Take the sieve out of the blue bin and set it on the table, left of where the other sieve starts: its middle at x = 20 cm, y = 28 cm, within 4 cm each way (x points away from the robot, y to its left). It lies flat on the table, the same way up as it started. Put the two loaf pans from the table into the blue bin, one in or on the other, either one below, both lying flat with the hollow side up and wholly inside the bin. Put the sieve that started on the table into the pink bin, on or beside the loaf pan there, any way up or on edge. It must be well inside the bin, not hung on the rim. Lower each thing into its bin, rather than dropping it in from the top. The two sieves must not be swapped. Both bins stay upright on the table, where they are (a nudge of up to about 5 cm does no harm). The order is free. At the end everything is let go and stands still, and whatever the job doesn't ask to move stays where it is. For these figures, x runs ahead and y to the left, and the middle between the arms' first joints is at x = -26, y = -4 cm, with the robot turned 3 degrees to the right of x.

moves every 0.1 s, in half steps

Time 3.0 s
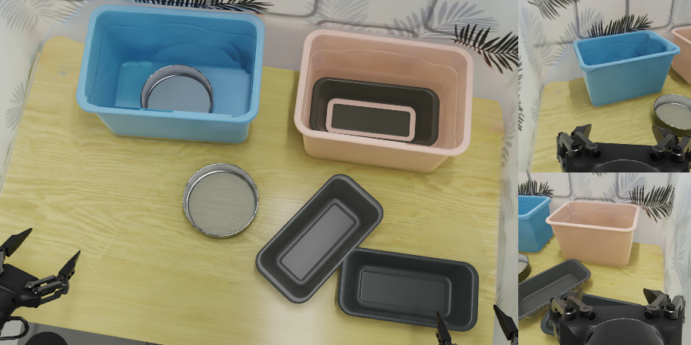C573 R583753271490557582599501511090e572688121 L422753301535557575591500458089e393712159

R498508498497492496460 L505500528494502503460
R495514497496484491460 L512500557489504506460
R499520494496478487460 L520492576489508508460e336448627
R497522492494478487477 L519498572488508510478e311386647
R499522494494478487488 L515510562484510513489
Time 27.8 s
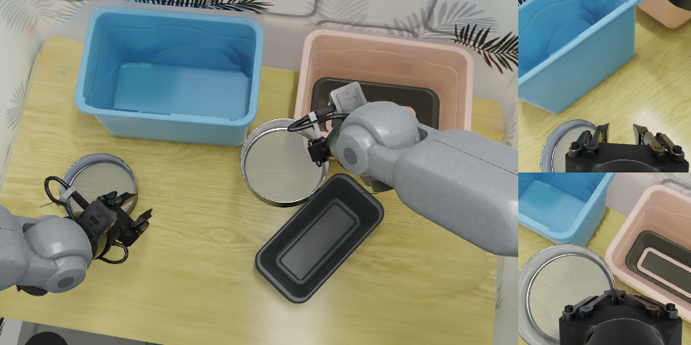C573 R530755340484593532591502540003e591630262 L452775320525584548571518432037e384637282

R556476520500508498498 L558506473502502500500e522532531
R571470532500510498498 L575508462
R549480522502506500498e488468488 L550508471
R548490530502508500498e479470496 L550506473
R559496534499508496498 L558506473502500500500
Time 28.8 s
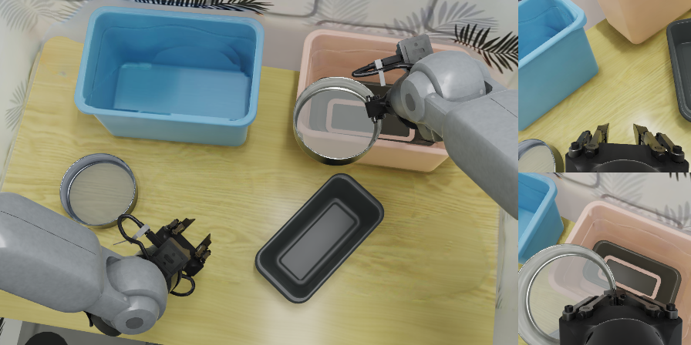C573 R554750356488594533596502529003e587623261 L480777308525582552571522433037e404652298

R542510531500506498498 L550506475
R542512529500506498498e473500519 L546508474
R549510538498506500498e466502524 L556506474502502500500
R566508551499508496498 L573508467e563550523
R547508534499506496498 L547508477e537538514
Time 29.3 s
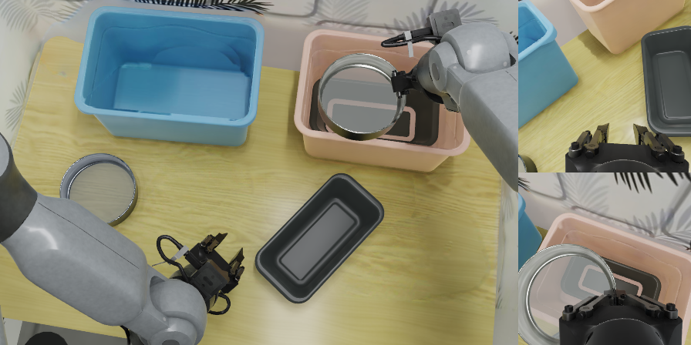C573 R565751365490594534597502524003e582626266 L493778302526581553570522432037e417660304

R539520528500506498498 L549506477502502500500
R544528533500506500498e479528528 L558506473
R558534542500508498498e476536535 L573510463
R543524527 L547506479
R522542512 L547506479502502500500
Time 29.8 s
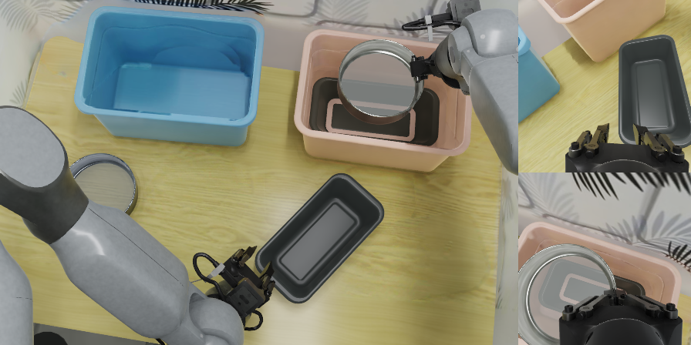C573 R575756373492593535598501519003e579633271 L506779297526580554569524432037e430668306

R513564506 L556506474e559546502
R515582503 L573508463502502500500e569552498
R510558500 L547506477
R506554497 L549506477502500498500
R504560499e487538519 L557508476502500500500
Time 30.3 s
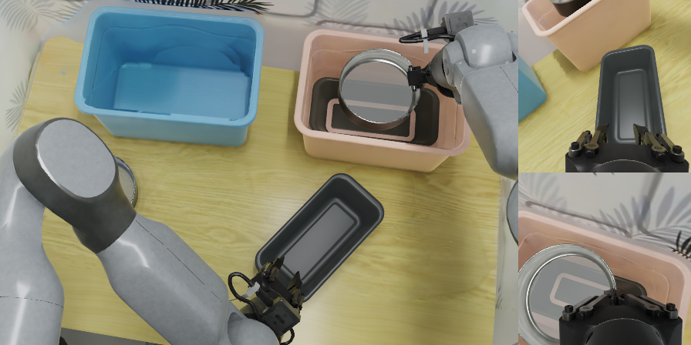C573 R576769375492593535598501519003e579642275 L519780291527578557569526432037e443676305

R503576495e487550521 L573508463502502500500
R503554493 L547506479
R503542495 L543514488
R502534500 L540522497
R502538498 L546522494502502500500
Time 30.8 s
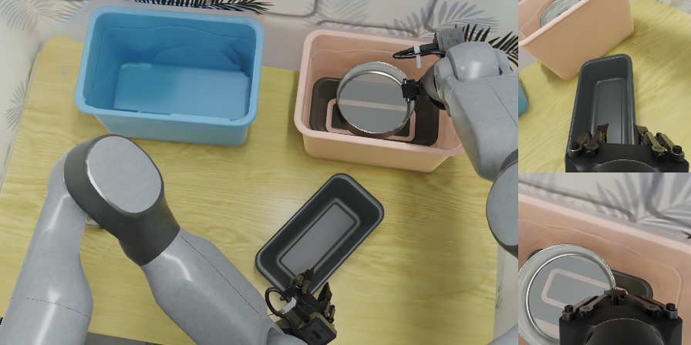C573 R577781374492594535598501519003e577649278 L531783288527577558568527432037e455682303

R499532496 L536518496
R500522498 L525516493
R500520500 L518514501
R502520500 L513514504
R502520498 L511514504
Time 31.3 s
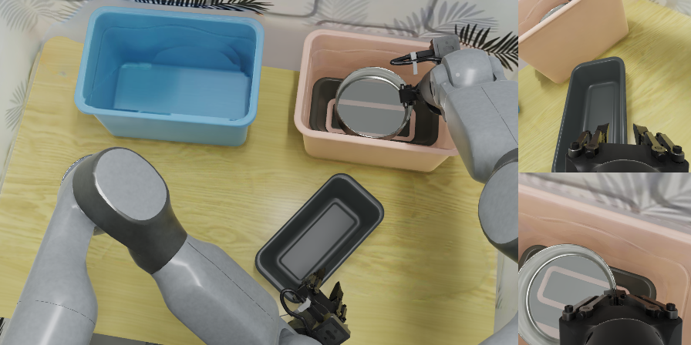C573 R577785374492594534598501519003e577653279 L535787288527577558568527432037e455690301

R500518498 L511512502
R500516500 L509512503
R500516500 L509510503
R500518498 L509512503
R500514498 L506510499
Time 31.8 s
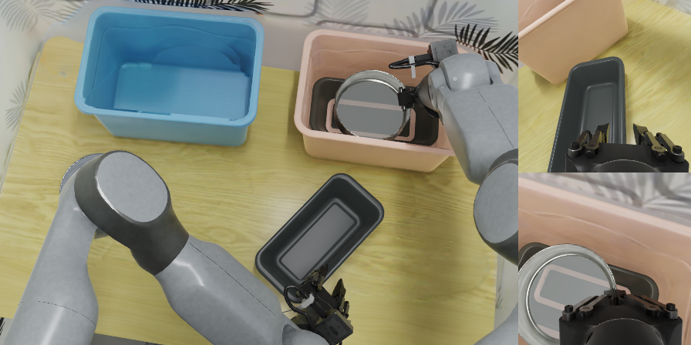C573 R577789374492594534598501519003e576656279 L537789290527577558568527432037e455692301

R500508498 L504506497
L503502495
R500504498 L503502495
R500504498 L504500497
R500504498
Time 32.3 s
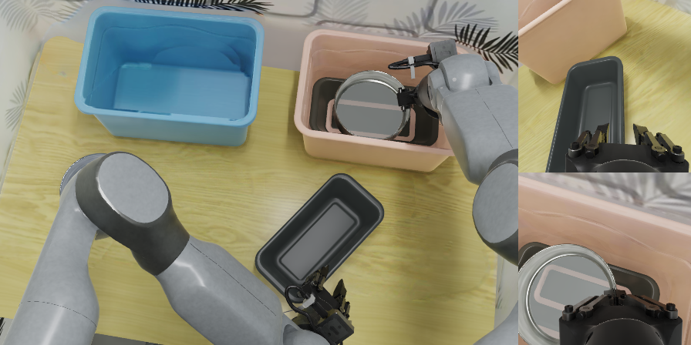C573 R576789374492594534598501519003e576656280 L537789290528577558568527432037e455692300

R502504498
hold
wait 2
R502502498498502500526 L506518513
R502502498498502500526 L511536527
R498498502500500500521 L511548539
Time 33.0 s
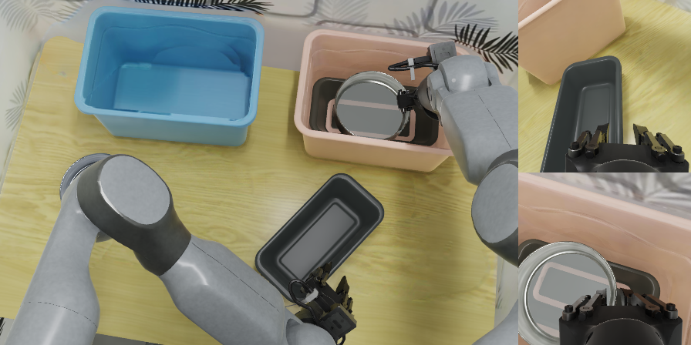C573 R577790374493594533598501519024e577656279 L539794292528577557568526431037e455694300

R499494504502500502506 L514552542
R501470496 L511546539
R505448483 L508540535
R509426480 L503522520500498500462
R510424478 L497508509502498500462
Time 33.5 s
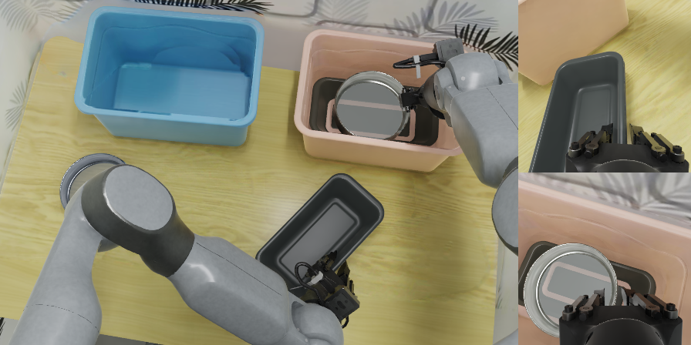C573 R576782371492594534598502519027e579649277 L542802299528577557568526432026e455699298

R510426478 L498502500500500500474
R510426476 L500502500500500502493
R512426476
R512424478
R520426478
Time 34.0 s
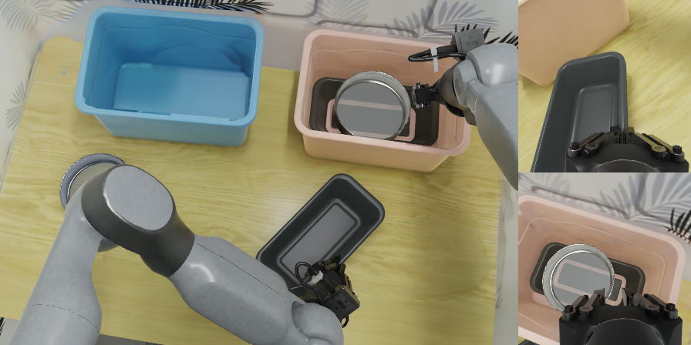C573 R578765365492594534598502519027e582633270 L542802300528577558568527432005e455699298

R525426479
R527428481
R532430484500502500540e495448470
R540430485500502500540e489450472
R538440487500500498540
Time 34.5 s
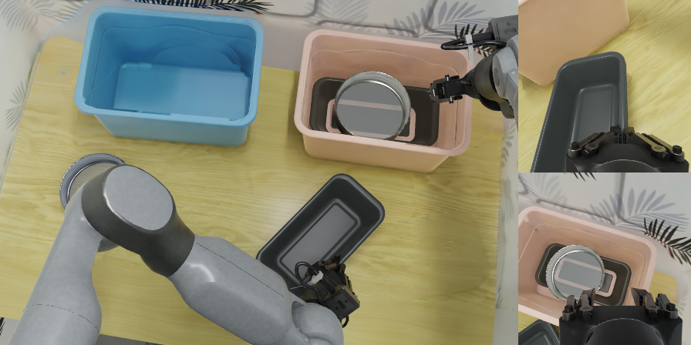C573 R585747360492594534598502519062e583621261 L542802300528577558568527432005e455698298

R533450492502500498533 L500476498
R529456491500500500521 L500452498
R519474493500500500511e479478496 L503434504
R512486500e472482505 L504434511e503446518
R506498499 L504446509e507448515
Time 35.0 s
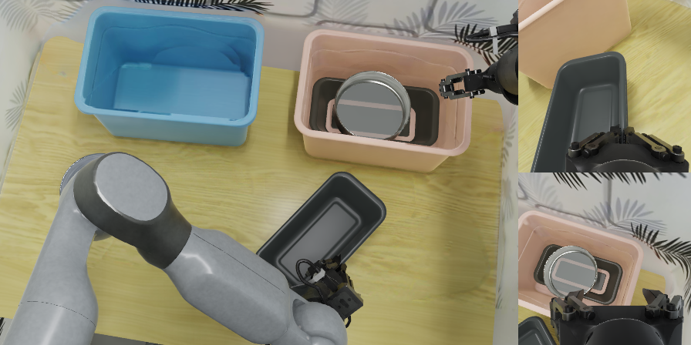C573 R589740359492594534598502519088e581616259 L541794298526578556568526432005e454693300

L506454509
L503464508
L503468508
L502472510
L502474510e503474506
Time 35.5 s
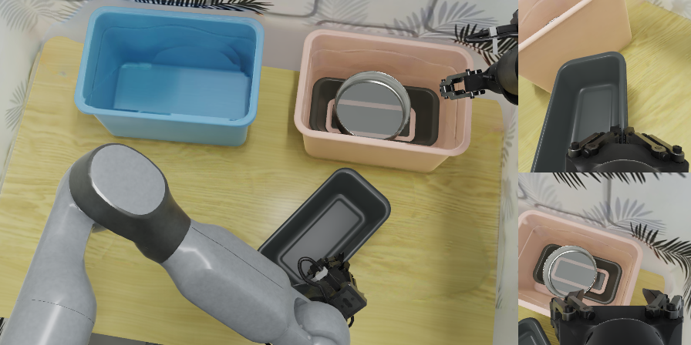C573 R590740359492594534598501519088e580616259 L542787298527578557568526432005e455687302

L502476510e505474505
Re491496504 L504476509
Re491496504 L503478506
L503476508
L502482510
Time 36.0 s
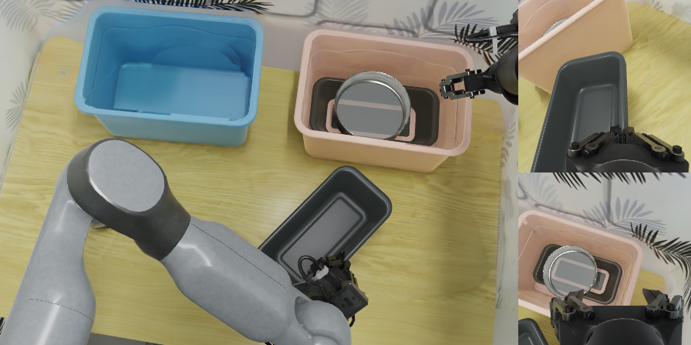C573 R590740359492594534598501519088e579615259 L542784298527578557568526431005e455685302

L502488510
L502490510
L502490510
L502490510
L502490510
L501492508
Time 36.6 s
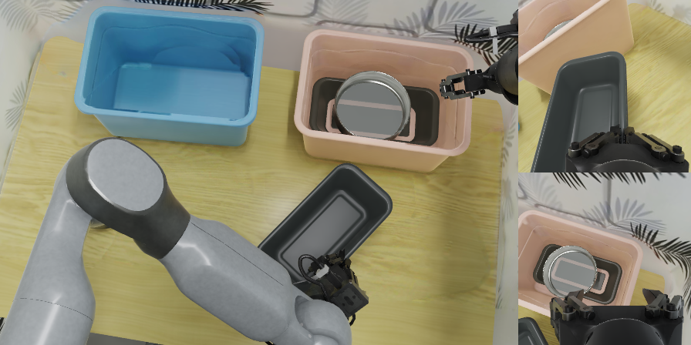C573 R590740359492594534598501519088e579615259 L542783299527577557568527432005e454684303

L501496504
hold
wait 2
L482476503500506498496
L462456505498512498496
L439430509496518499496
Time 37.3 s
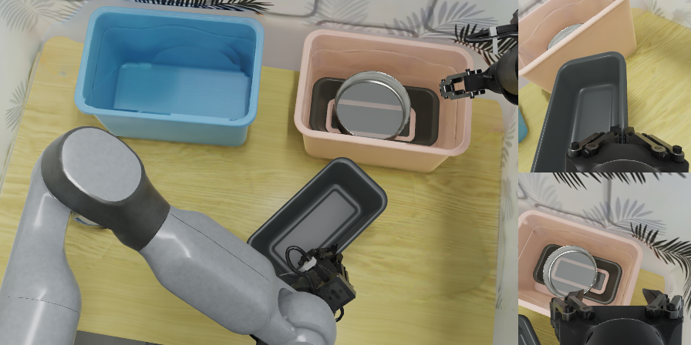C573 R590740359492594534598501519088e579615260 L536777300531578555564526428005e446677304

L430418504493522497496
L424408507495522497496
L423410503495522497496
L419418514493524497496e348418466
L416424529494524499496e340422445
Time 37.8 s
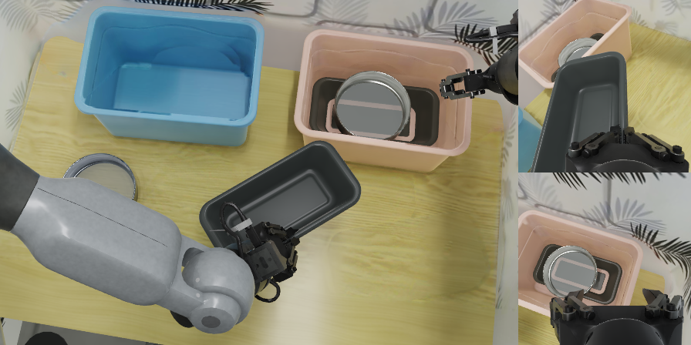C573 R590740359492594534598501519088e579615260 L518756304543580543548520414005e413656302

L426446543496518499496
L443466547498516498496
L446478548496514499496
L462484539498506498496e464456468
L466492547498506500496e481454473
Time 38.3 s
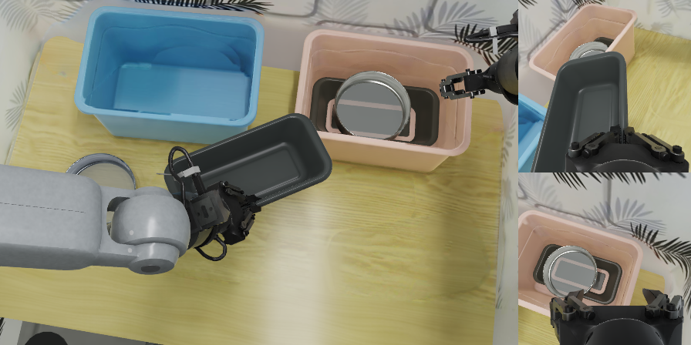C573 R590740359492594534598501519088e579615260 L505748313550580534536516408005e391645290

L464498551496512501496
L450496574498510498496
L465496553
L468498550498504498496e496474487
L467498553496512499496e500472488
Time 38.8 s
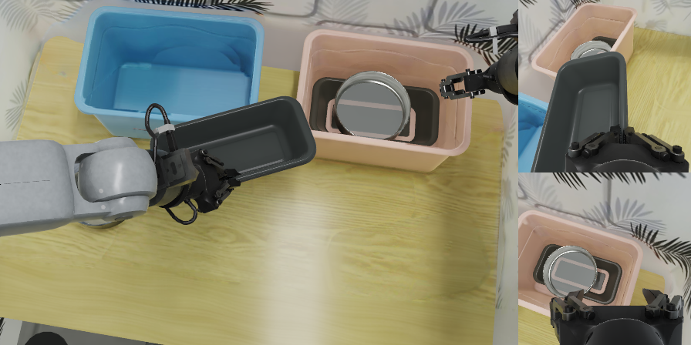C573 R590740359492594534598501519088e579615260 L497748324554581525526513404005e386640284

L452496575500512500496
L465496557
L468498550498504498496
L467496553496512499496
L454496573498510498496
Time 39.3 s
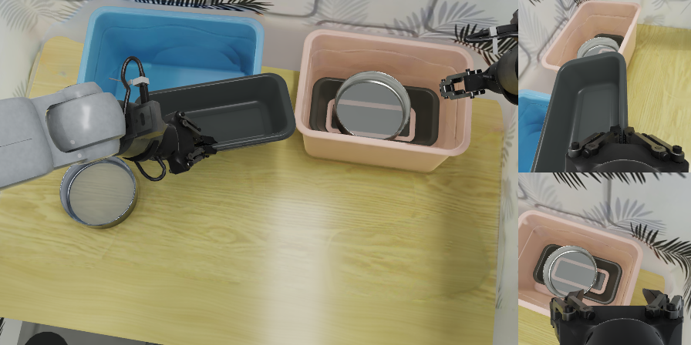C573 R590740359492594534598501519088e579615260 L488747337556581518516511402005e385638283

L467496557500506500496
L468498550498506500496
L466500551496512499496
L454500571498510498496
L467500553498506498496
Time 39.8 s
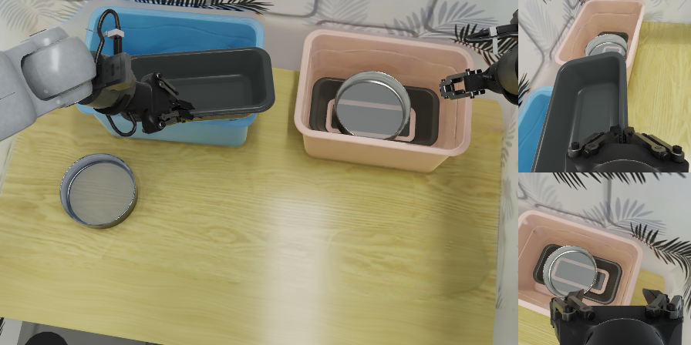C573 R590740359492594534598501519088e579615260 L479746350558580511507509401005e388639285

L468500548498508498496
L465500553496512499496
L454500571498510500496
L469498554
L472508550498506498496
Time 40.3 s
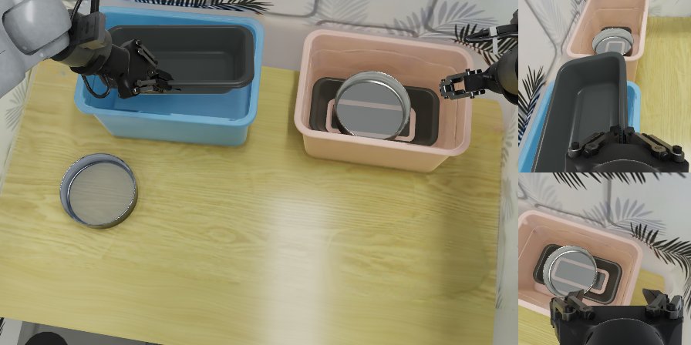C573 R590740359492594534598501519088e579615260 L471746362559581505499507400005e392642290

L468516550495512497496
L457522567498512498496
L470512548
L489534528
L498558513
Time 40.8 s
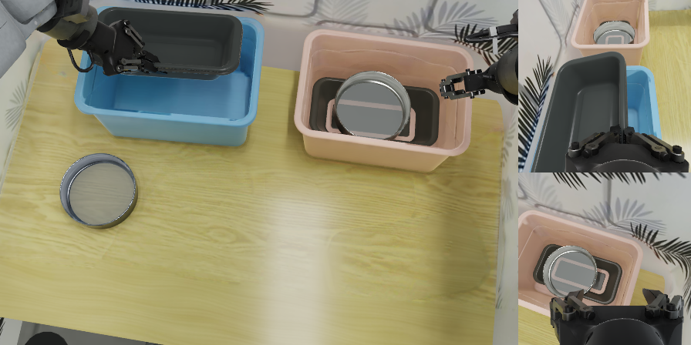C573 R590740359492594534598501519088e579615260 L465752372560580499491505401005e400651296

L495578507498502498496
L495550507
L499546506
L505558505
L504578497
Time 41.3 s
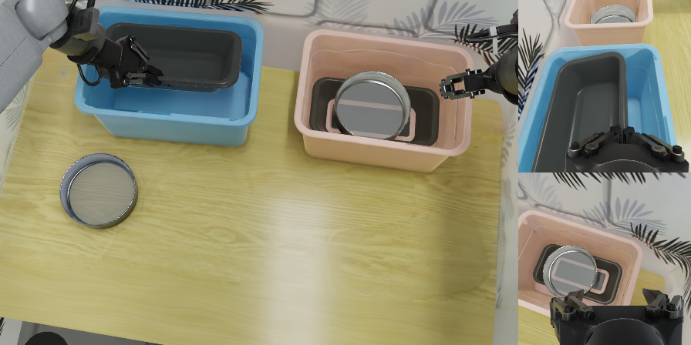C573 R590740359492594534598501519088e579615260 L464765373560580498490505401005e404661299

L502554498
L503548504e511546504
L503558506e517556505
L504572497
L502548498
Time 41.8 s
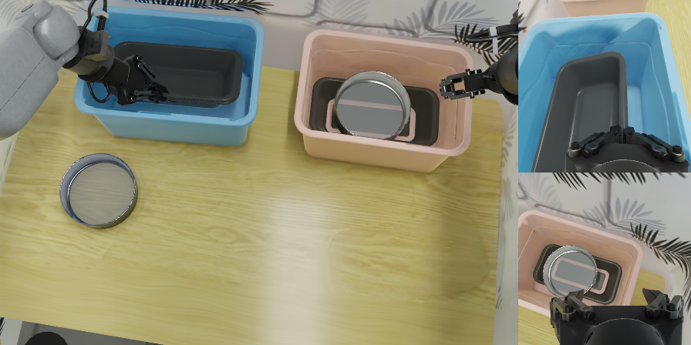C573 R590740359492594534598501519088e579615260 L464783372560580497490504401005e408674301

L503536504
L503534506
L502540500
L502530500
L502522502
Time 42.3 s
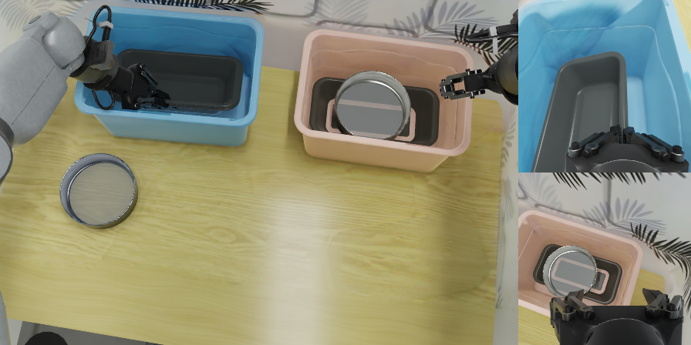C573 R590740359492594534598501519088e579615260 L464791373560580498490505401005e412681301

L502518502
L504516499
L504514499
L504512499e519510503
L504512499e521510504
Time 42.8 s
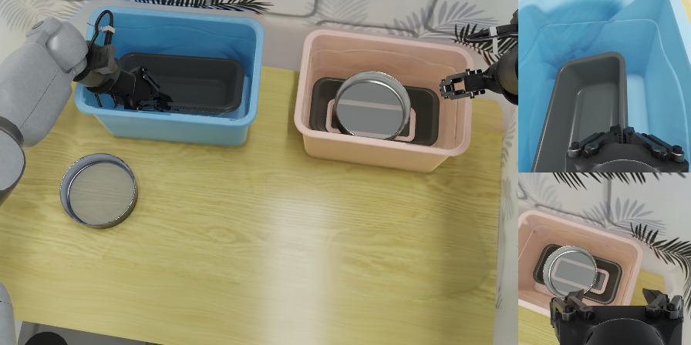C573 R590740359492594534598501519088e579615260 L465794373561579498490504401005e414684301

L498516500
L498510502
L500506498
hold
hold
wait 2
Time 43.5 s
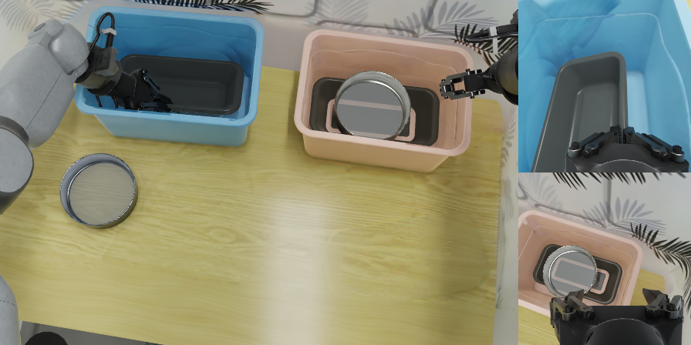C573 R590740359492594534598501519088e579615260 L464796373560580498490504401005e416685302

L502500500500500500520
L500500500500500500520
L500500500500500500516
hold
hold
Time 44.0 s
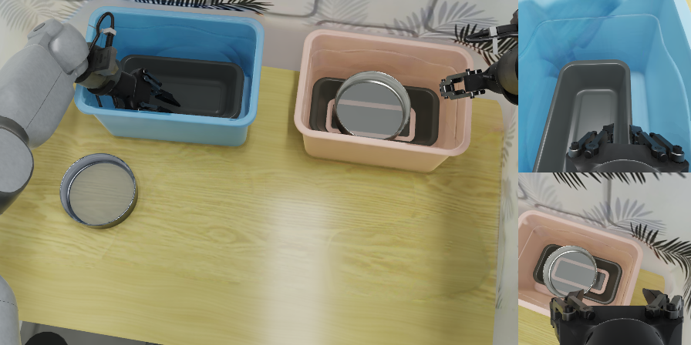C573 R590740359492594534598501519088e579615259 L464796373561579498490505401023e416685302

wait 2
L484480501
L470460501
L446434505
L439424501
L433416502
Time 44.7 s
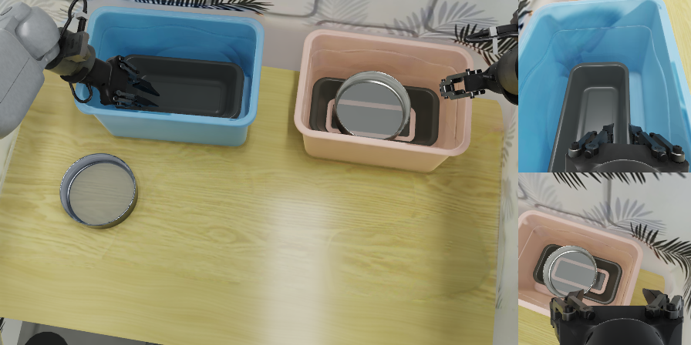C573 R590740359492594534598501519088e579615259 L454782374561580498490505401023e407674300

L435414499
L435414499
L437414501
L447416497
L454416492
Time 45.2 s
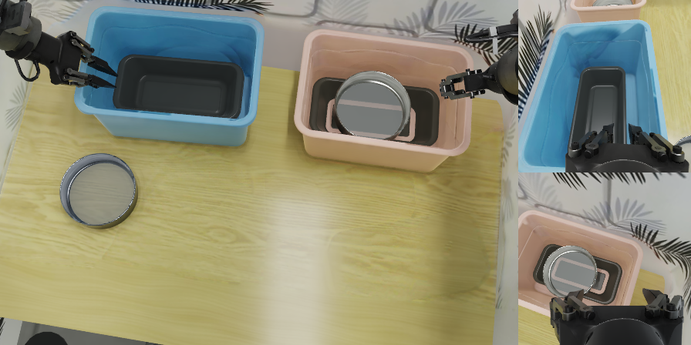C573 R590740359492594534598501519088e579615259 L440762374560580498490505401023e397662296

L470432489498500500540
L480448489498500500540
L492476491500502500540
L495492495500500500536
L499504496498500500525
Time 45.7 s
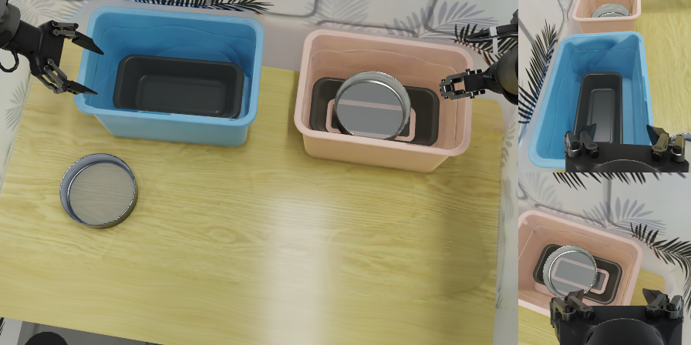C573 R590740359492594534598501519088e579615259 L436751372560580497490505401075e392655293

L498502498500500500513
hold
L499502496
hold
hold
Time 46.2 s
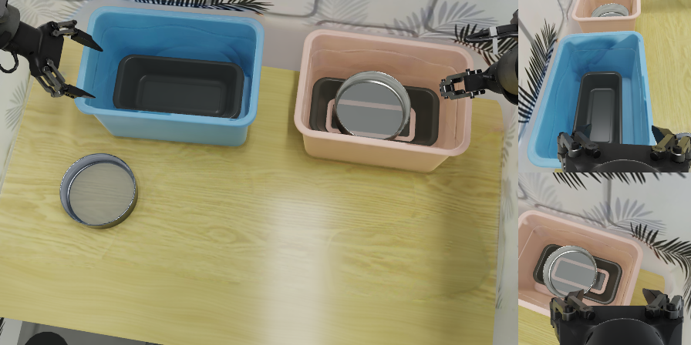C573 R590740359492594534598501519088e579615259 L436752372560580497490504401088e392655293

hold
hold
hold
hold
hold
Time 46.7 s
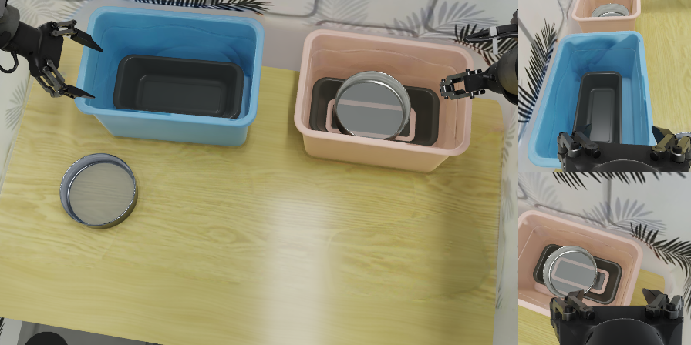C573 R590740359492594534598501519088e579615259 L435751372560580497490505401088e392655293

hold
hold
hold
hold
hold
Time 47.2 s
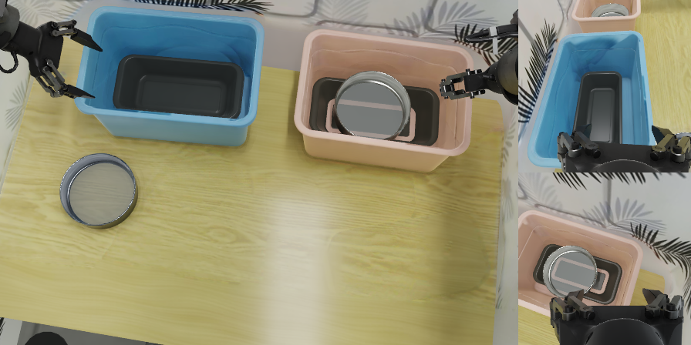C573 R590740359492594534598501519088e579615259 L435751372560580497490505401088e392655293

done
